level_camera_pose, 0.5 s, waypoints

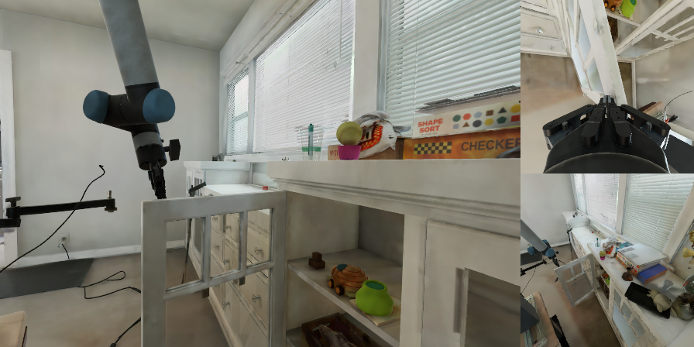R -262 104 678, 34 90 -29, 34 -40 -85, 1. Camera -11, 0 4 100, 100 -1 0
R434526419534590471534460415001

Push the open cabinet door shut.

R460526395551583479530459414000
